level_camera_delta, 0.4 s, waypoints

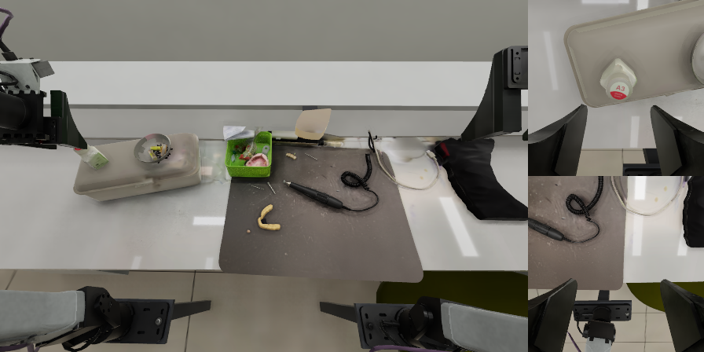R 357 247 215, 2 88 48, 100 -1 -2, 87. L -436 359 287, 1 88 48, 100 -1 -1, 67. Camera 558, -1 87 49, 100 1 0

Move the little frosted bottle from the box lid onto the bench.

L499541509500500500499
